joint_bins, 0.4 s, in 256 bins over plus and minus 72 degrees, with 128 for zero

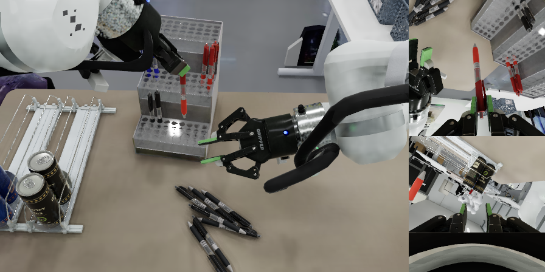R joints 26 -3 -2 -139 93 118 17, 411 -11 197, -3 95 -30, -85 -19 -50, 28. L joints -19 -9 -13 -120 -24 142 -137, 517 38 313, 30 -50 -82, 86 51 0, 15. Camera 8 5 719, 65 -2 -76, 0 -100 2

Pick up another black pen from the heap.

131 120 136 129 79 152 103 80 130 155 128 157 140 129 117 0
